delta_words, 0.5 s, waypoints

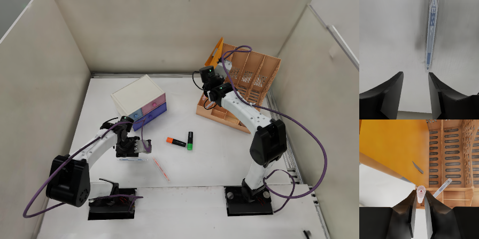R 165 723 648, 25 48 84, 90 20 -38, 10. L -250 905 371, 12 99 7, 1 7 -100, 41. Camera 969, 1 85 52, 100 -1 0

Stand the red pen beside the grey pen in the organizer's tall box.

R right 3 down 4 tipaway 0 close 10 L left 3 down 11 near 19 tipnear 4 cw 1 tipleft 1 open 1
